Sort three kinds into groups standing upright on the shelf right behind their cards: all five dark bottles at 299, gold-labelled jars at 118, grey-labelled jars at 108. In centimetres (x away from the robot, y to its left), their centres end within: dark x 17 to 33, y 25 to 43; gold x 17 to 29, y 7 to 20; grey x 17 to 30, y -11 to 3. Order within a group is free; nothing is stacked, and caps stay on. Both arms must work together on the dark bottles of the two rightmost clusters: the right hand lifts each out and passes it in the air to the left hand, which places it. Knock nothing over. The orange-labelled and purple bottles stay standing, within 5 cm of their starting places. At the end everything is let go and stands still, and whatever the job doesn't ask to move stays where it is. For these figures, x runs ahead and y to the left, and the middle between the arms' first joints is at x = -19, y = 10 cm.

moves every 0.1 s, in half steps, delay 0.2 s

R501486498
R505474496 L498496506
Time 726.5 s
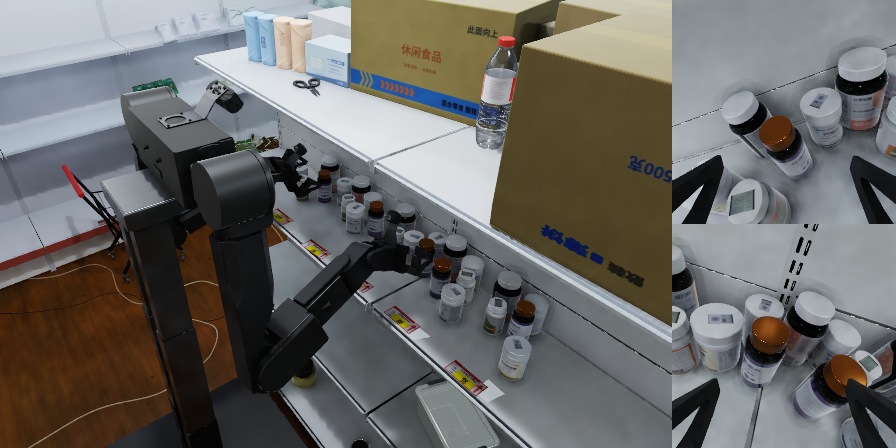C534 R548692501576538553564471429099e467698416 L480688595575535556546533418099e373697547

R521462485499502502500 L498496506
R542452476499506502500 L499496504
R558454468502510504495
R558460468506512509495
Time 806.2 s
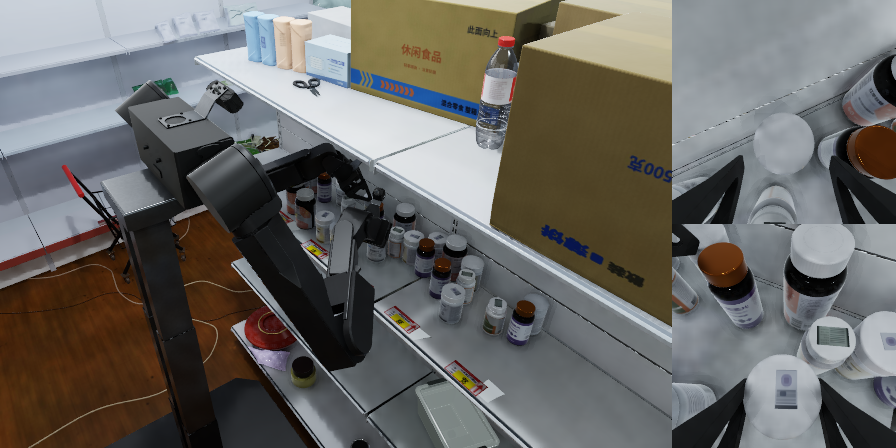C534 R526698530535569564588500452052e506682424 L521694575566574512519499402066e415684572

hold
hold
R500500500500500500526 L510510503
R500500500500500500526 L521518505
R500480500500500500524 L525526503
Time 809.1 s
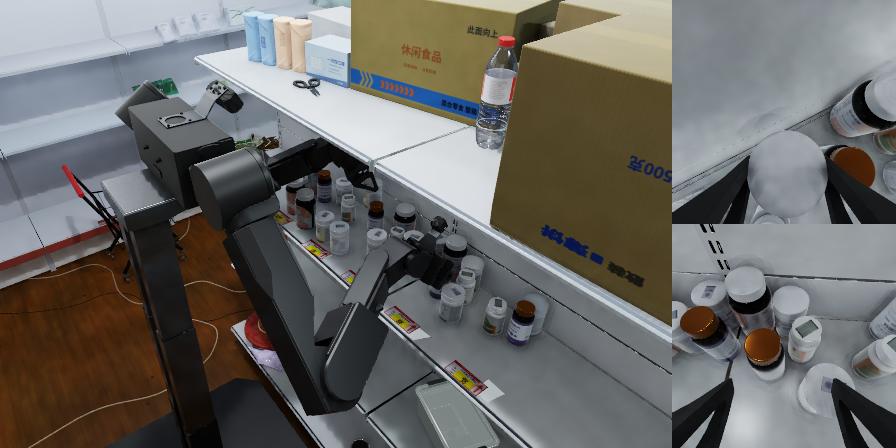C534 R558686480560561552565500424076e499666385 L526685574566575509515499401052e421680574

R525520466500508500500 L486444512502500491490e489478532
R519514474499506502500 L489454514503500492490e491476533
R513510485 L488462513508502496490
R511510488500504500500e490508500 L487474501
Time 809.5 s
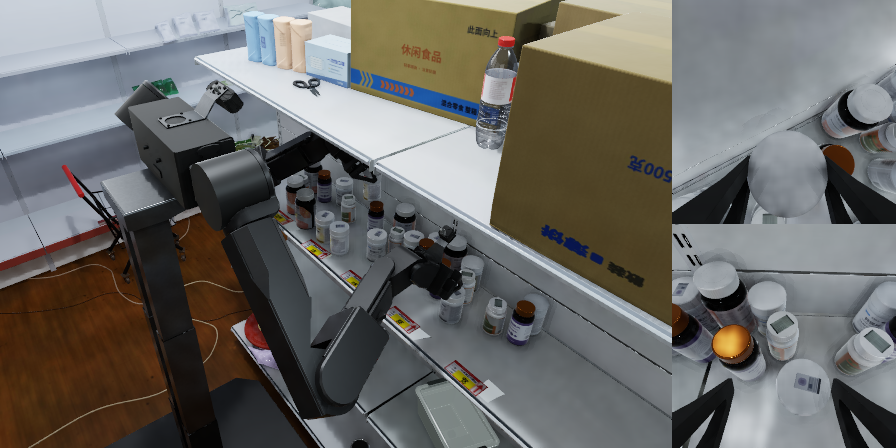C534 R562689475563560549562500421076e498664383 L524677574568573508514498401052e421679576

R509514487e490510500 L488474499
R506512492 L489474502502502494490e489482524
R505512496 L489474502e487478531
R505512496501502498500 L486474509507500498490
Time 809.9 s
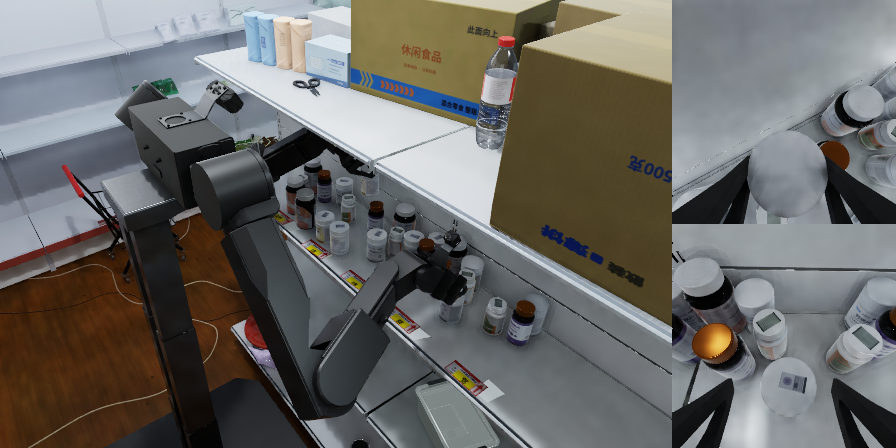C534 R564690472564561548560500420076e497664382 L523674573569572508513498401052e421677579

R506512495 L489472504
R501512496 L493478502
R501506498 L495482506e495482521
L497486508e493482520
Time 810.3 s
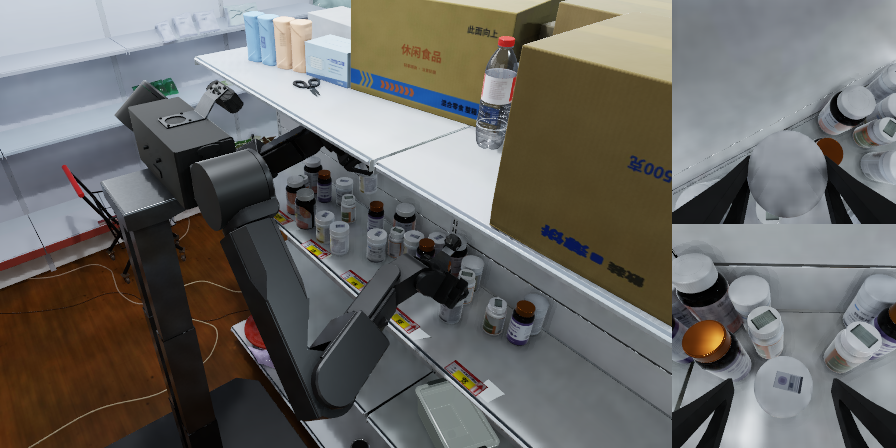C534 R565691472564560548560499420077e496664382 L521672573570571508513499401052e420675582

L494488511
L494488511
L496490509
L496492509
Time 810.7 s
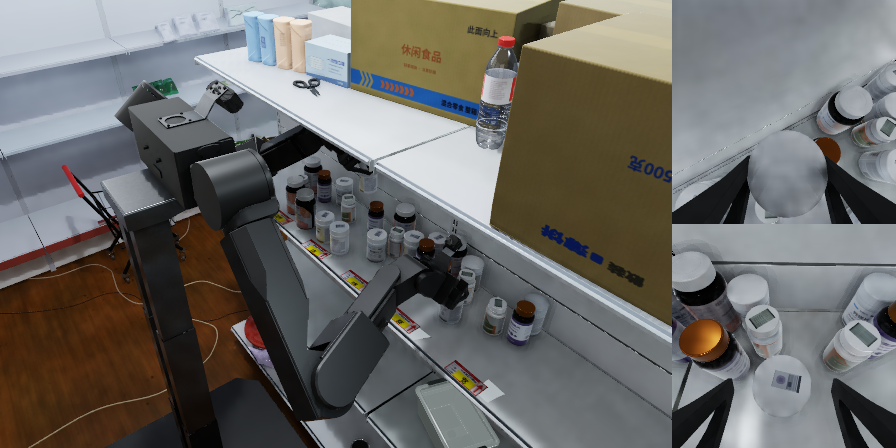C534 R565692471564560548560499420077e496664382 L521671572570571508513499401052e419673583

L498494506
L500494503
hold
hold
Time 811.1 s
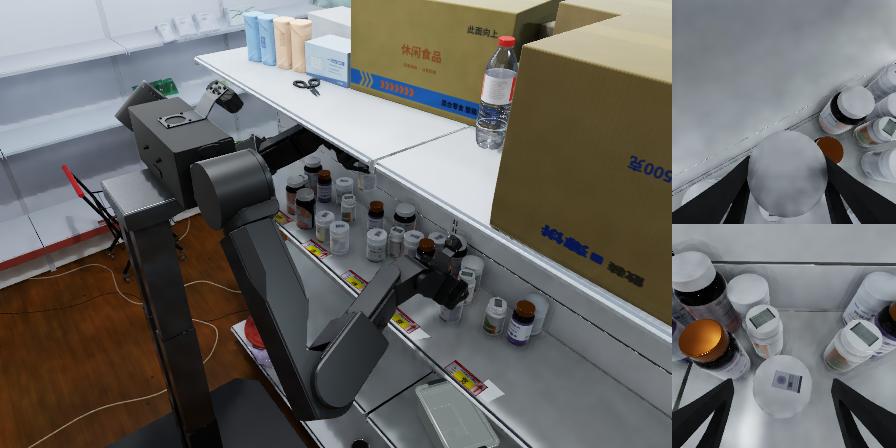C534 R565692472564560548560500420077e496665382 L520670573570571509513500401052e419673584

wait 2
R510514507 L490498483
R519530514 L480498466500500497490
R521542515 L474500441
R520540517 L470510426e491514488
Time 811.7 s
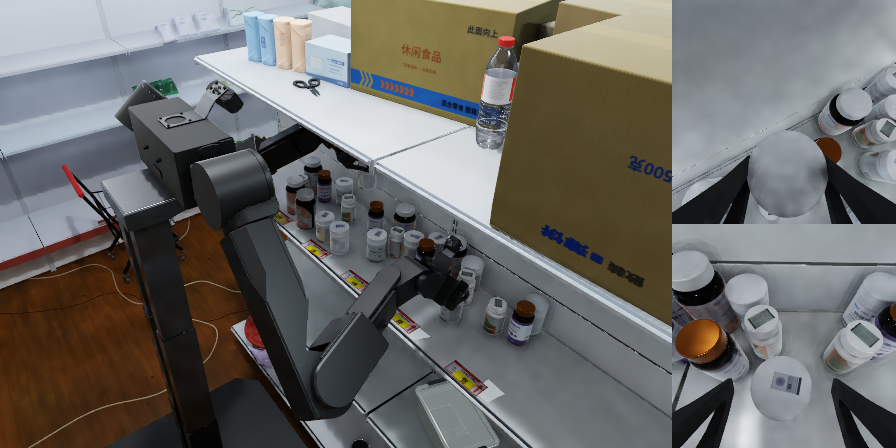C534 R566694472564560548560499420077e496666383 L520668572571570510514500401052e419673584

R514530511 L474512417500504497490e498512489
R508526509 L477510416502504497490
R505510506 L483516418
R502500507 L492526412496504499490
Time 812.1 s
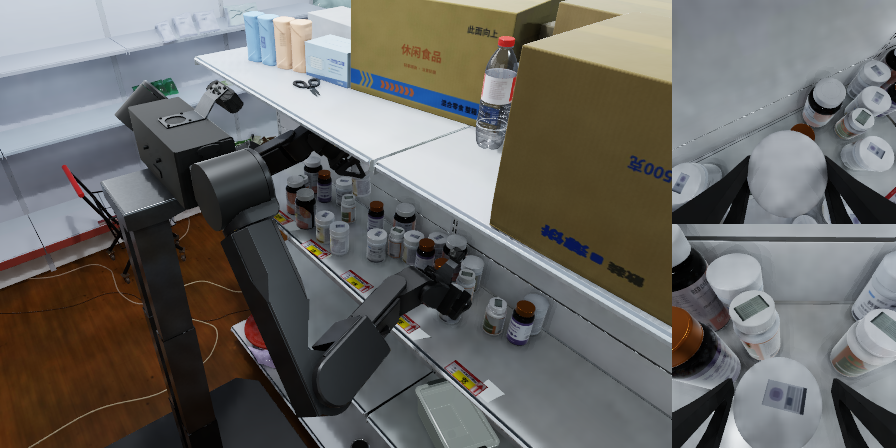C534 R569702473564560547559500419077e496669386 L514668562572568512515501401052e418675582

R504492508 L510530416496502499490e528522461
R503492510 L516538427496496502490e534516463
R503492510501500498460 L520552453497492508490
R501492508501500498460 L522564467495490514490
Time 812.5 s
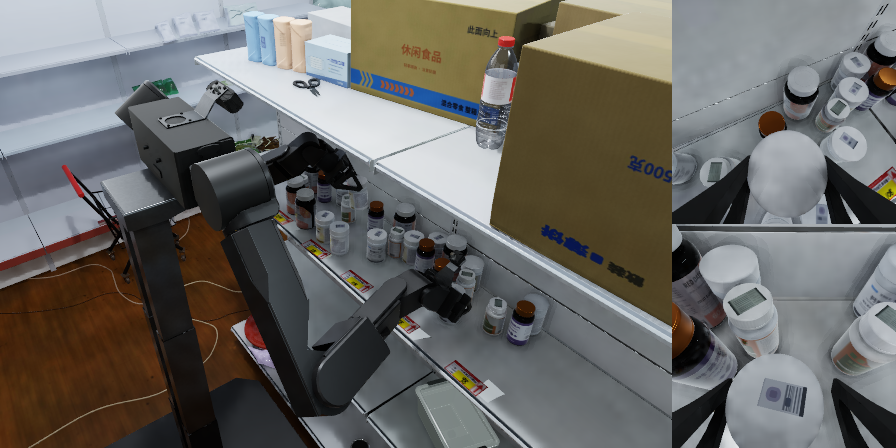C534 R569703473564561547559500419077e496669386 L513672550573568513517500402052e421679576

R500494507501500498460 L516578485497488515490
R499496504500500500460 L511588488495492516490
R500498503500500500460 L504588491495492514490e494518478
R500498503502500501460 L502578491497492508490e491518478
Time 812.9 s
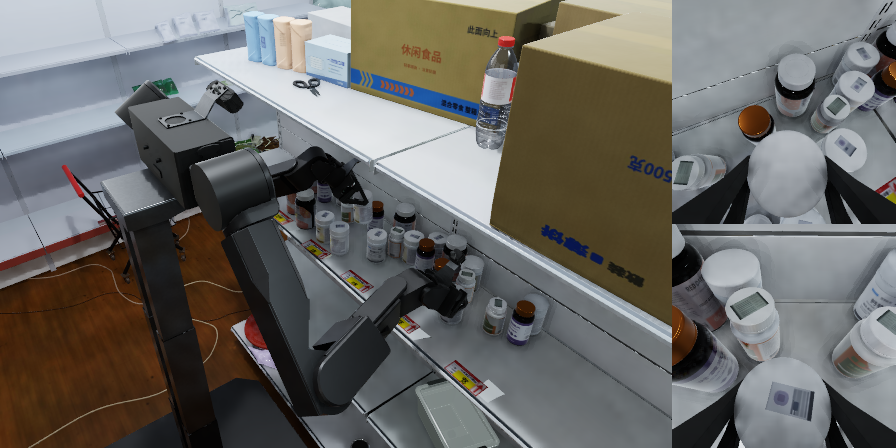C534 R569703474565560547559499419052e496669387 L516681546568571517524500403052e424681571

L499556487498496506490
R502482501 L497550488498494506490
R502468501 L501540488498492503490
R500460503 L499538484498494503490
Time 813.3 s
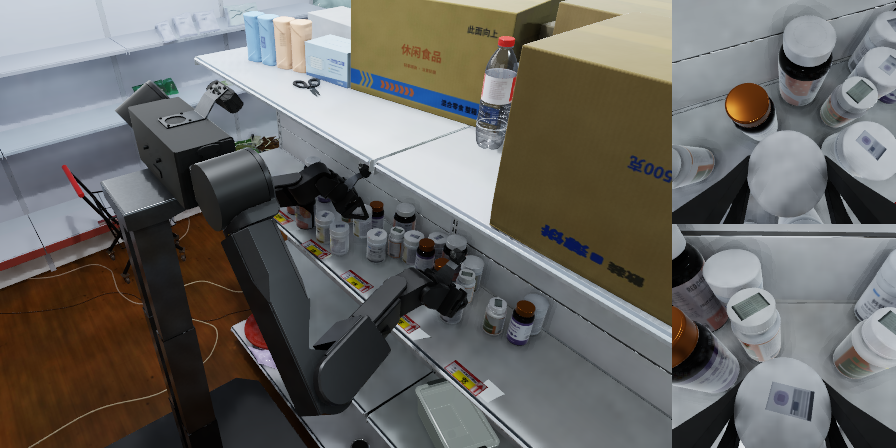C534 R569703474564561547559500419052e497669387 L517692546565573520529500404052e422684569

R502466501 L500532483
R502470497 L501524486498496503490
R500474497 L502518487
R498472499501498496490 L503518482e509502492
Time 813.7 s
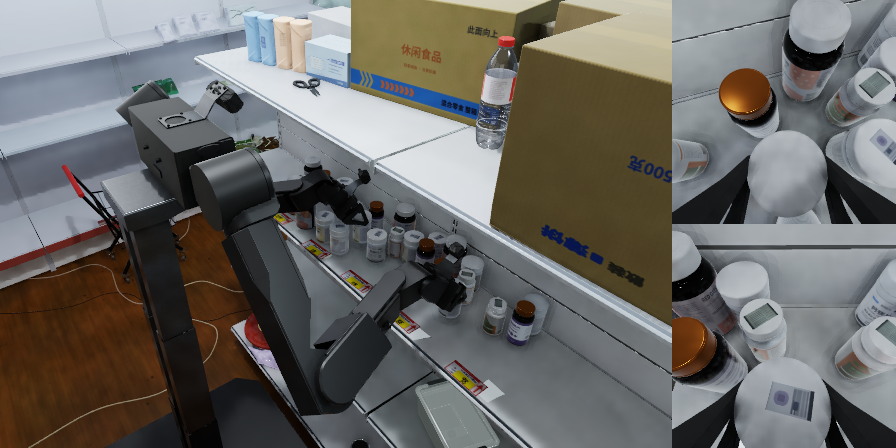C534 R568699475564561547559501419052e497669387 L516697547564573522533500405052e421686567

R498472499 L502520484498498503490e508500493
R498474496 L499520487
R497476498 L502516491500498503490
R498480496 L502514491
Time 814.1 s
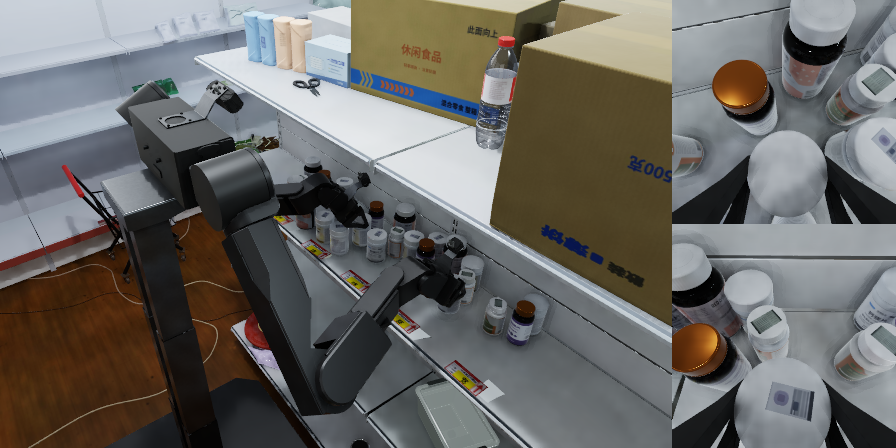C534 R567696476564561548560500420052e498668386 L516698545563574523535499406052e422686566

R501486496 L503514490
R503490492 L503510490
R503492492 L501510488
R503492492 L501510488
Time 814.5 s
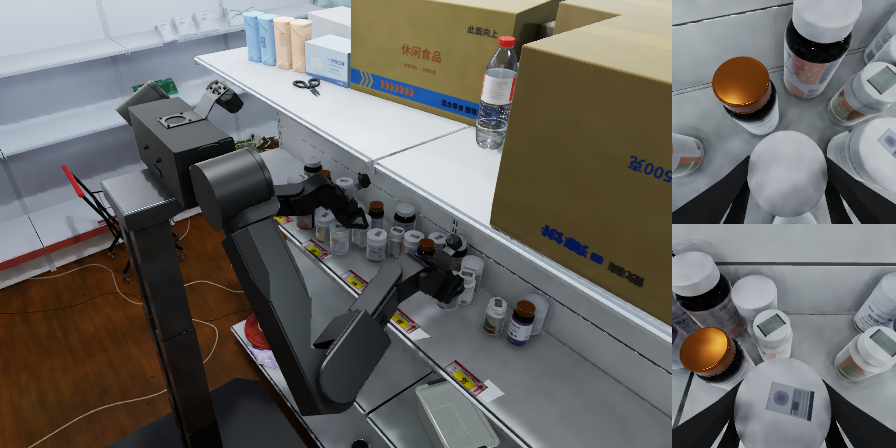C534 R566694476564560548560501420052e498668386 L516699546563574524535500406052e422686566

R502494494 L501510488
R501496496 L503506490
L502504491
L500504497
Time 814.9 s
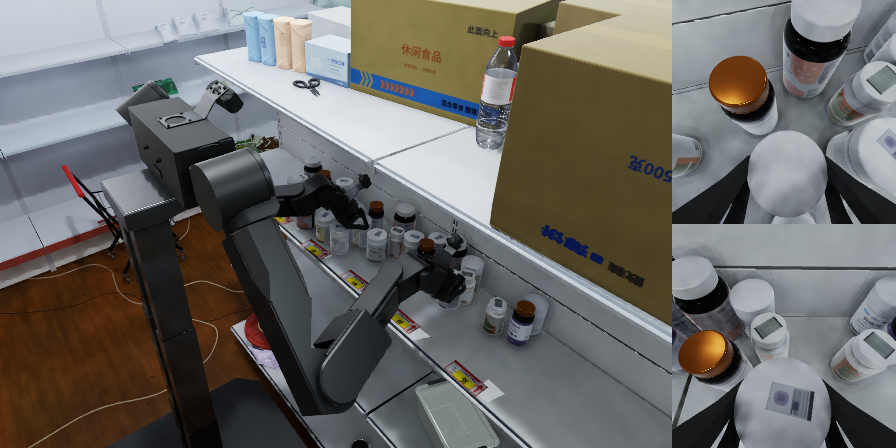C534 R567693475564560548560500420052e498667386 L517699545563574524535500406052e422686565

L498504499
hold
hold
L498502499500500500514
L498502499500500500514
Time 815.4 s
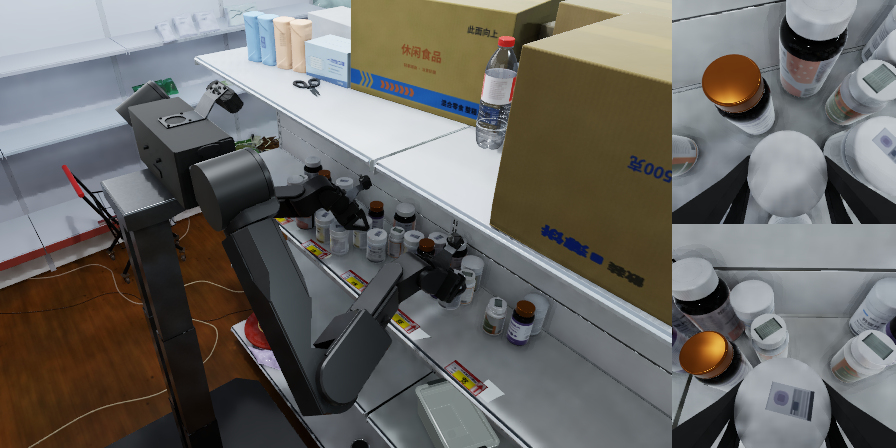C534 R567693475564560548560500420052e498667386 L517700545563574523535500406052e422686565

L498502499499500502513
hold
hold
hold
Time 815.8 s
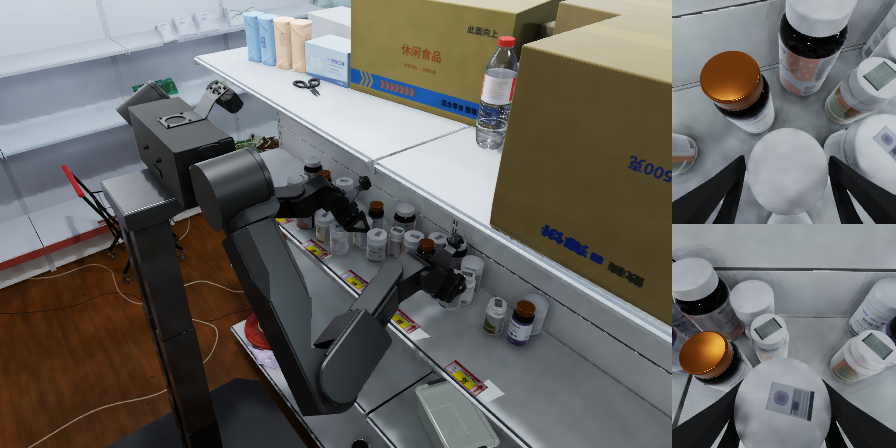C534 R567693475564560548560500420052e498667386 L517700544563574523535500406064e422686565

hold
L502478501
L502458501
R481500506499496502490 L507434508502506494500
R459502512499492502490 L510420507500512493500
R438504524499488502490 L497434530501516496500
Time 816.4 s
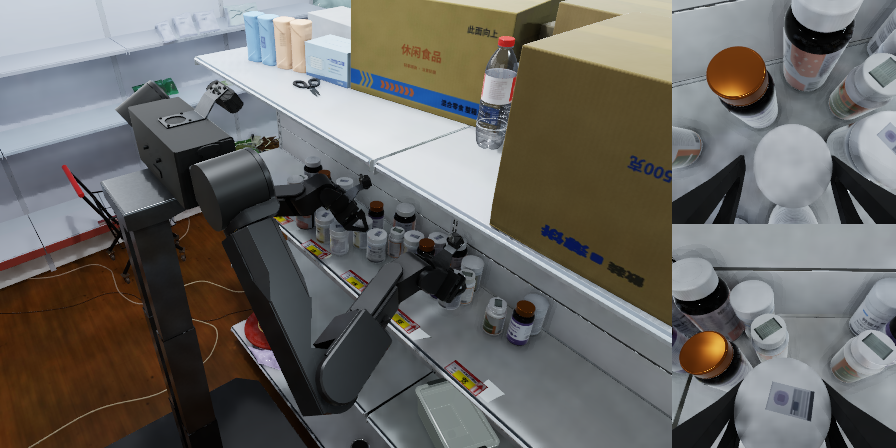C534 R567692475564560548560500420052e498667385 L516698545560576523536500407064e423685566

R427508531498486503490 L489448559502518497500
R426508547499486504490 L477468592504516498500
R431506553500486503490 L477474595504516498500e442450586
R433508565503486502490 L475480591504516498500e441448581
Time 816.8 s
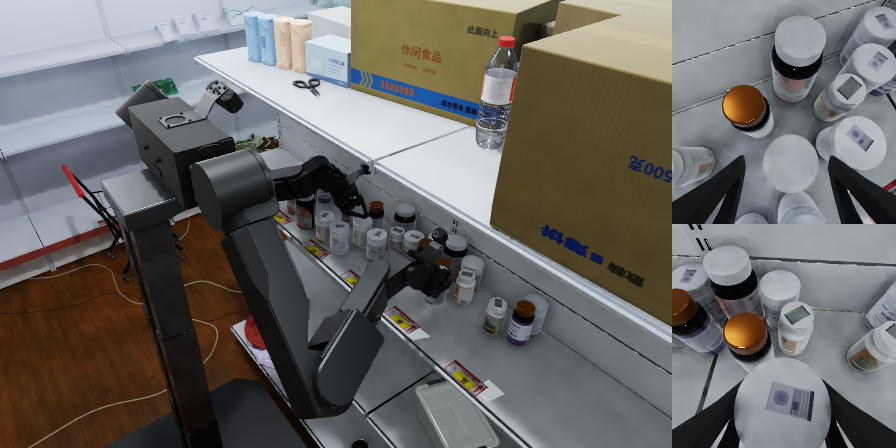C534 R557692479561561551565498424052e496668385 L516689547563577512521498402064e423679574

R440504565503486502490 L477480592506516499500
R445498571504486501490 L475486591503516500500
R451494570504488498490e498542550 L477490592503514500500
R447500572504488501490e494542552 L476496604506512502500
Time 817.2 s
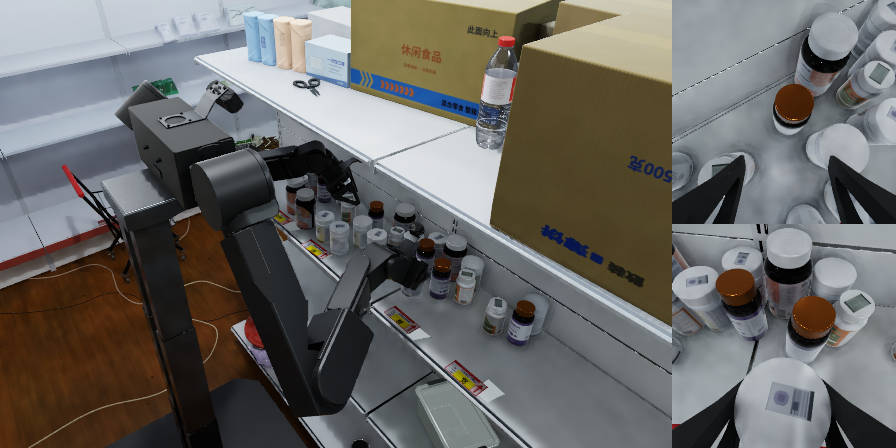C534 R546694488556562555571499429052e495673390 L512687560564577501505497400064e412671588

R445502571504488501490 L476498604506512502500
R446502570503486500490 L477498602503512502500
R447502568504486501490 L474500600503512502500
R447514562504486501490 L474500603505510504500
